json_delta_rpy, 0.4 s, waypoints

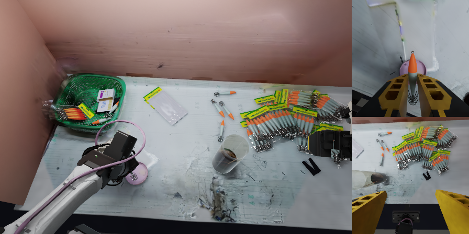R 275 -356 301, 45 0 -89, 1 -100 0, 94. L 251 235 80, 31 3 -95, 64 -75 19, 15. Camera 42 46 804, 50 3 -86, 5 -100 0

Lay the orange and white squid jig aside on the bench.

{"left": {"position": {"x": -36.1, "y": 111.3, "z": -5.6}, "rotation": {"roll": -2.4, "pitch": -5.6, "yaw": 26.7}, "grip": 0.00}}
